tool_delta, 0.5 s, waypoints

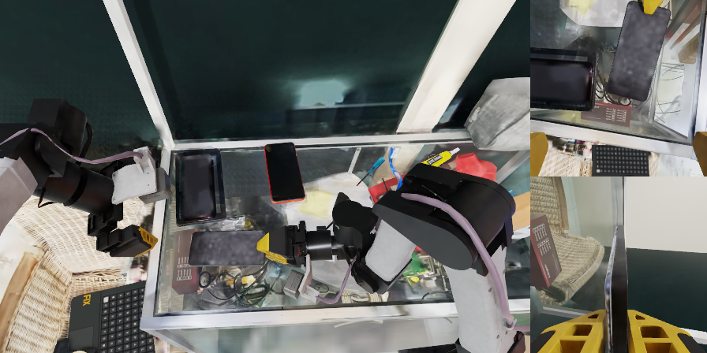R -3 679 243, -98 19 2, -19 -98 0, 11. L -193 538 254, 52 85 10, 21 -1 -98, 93. Camera 715, 0 86 52, 100 0 0

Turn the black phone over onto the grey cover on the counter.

R499505502519492503532 L500500500500500500501
